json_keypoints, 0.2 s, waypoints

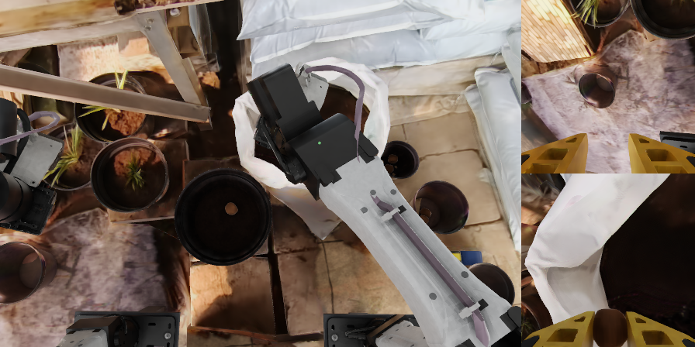R 379 -51 322, 48 11 -87, -28 -92 -27, 18. L 230 334 390, 7 40 -92, -25 -88 -40, 25. Camera 166 -21 881, 22 1 -97, 1 -100 -1
{"right": {"points": [322.3, -63.5, 426.9, 384.8, -32.9, 327.3, 373.9, -68.3, 317.0]}, "left": {"points": [221.9, 286.5, 499.6, 224.3, 313.8, 380.6, 235.4, 354.0, 398.7]}}

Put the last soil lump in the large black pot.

{"right": {"points": [282.6, -13.7, 496.2, 341.1, 18.6, 395.3, 336.4, -11.9, 387.8]}, "left": {"points": [221.9, 286.3, 499.6, 224.1, 313.5, 380.5, 235.4, 354.2, 399.0]}}
